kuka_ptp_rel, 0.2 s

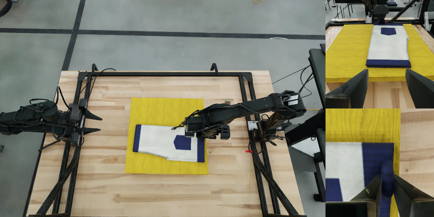R joints 5 95 73 -66 0 99, -29 -166 126, 0 2 -100, -6 -100 -2, 12. L joints -3 2 25 -42 -1 -1, -9 281 229, -4 -95 -32, -100 4 0, 41. Camera -306 15 1041, 41 0 -91, 0 -100 0

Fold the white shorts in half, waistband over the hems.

R: PTP_REL {A1 0.07, A2 -0.49, A3 2.43, A4 -2.16, A5 0.15, A6 0.07}
R: GRIP(0.0)
L: GRIP(40.8)
